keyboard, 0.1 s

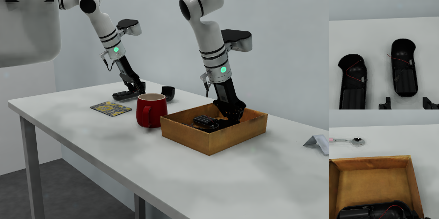R 180 309 909, 32 91 27, 63 0 -77, 5. L -96 301 1223, 37 88 28, 60 1 -80, 62. Camera 362, 0 29 96, 100 0 0

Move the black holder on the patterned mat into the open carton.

R> f1 x5 L> d2 f1 s1
